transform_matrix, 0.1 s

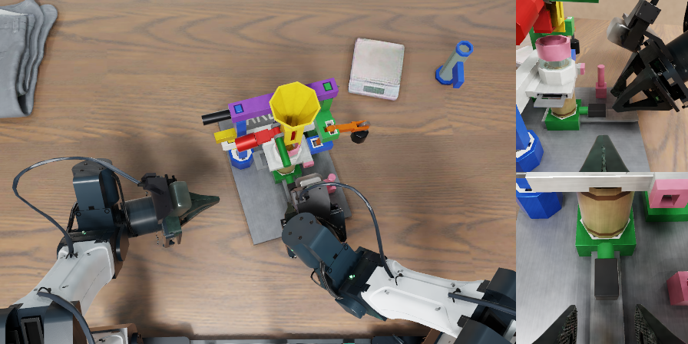R 257 -38 59, 74 22 -64, 28 -96 -1, 35. L 243 111 142, 27 -94 -20, -96 -28 1, 0. Camera 22 38 925, 33 0 -95, 0 -100 0
right matrix: 0.615 0.281 0.737 0.257 0.176 -0.960 0.219 -0.038 0.769 -0.005 -0.639 0.059; gripper: 0.035
left matrix: 0.068 -0.959 0.274 0.243 -0.184 -0.282 -0.942 0.111 0.980 0.014 -0.196 0.142; gripper: 0.000

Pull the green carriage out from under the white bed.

right matrix: 0.615 0.281 0.737 0.258 0.177 -0.960 0.218 -0.039 0.769 -0.004 -0.640 0.057; gripper: 0.036
left matrix: 0.068 -0.960 0.273 0.243 -0.184 -0.281 -0.942 0.111 0.981 0.014 -0.196 0.142
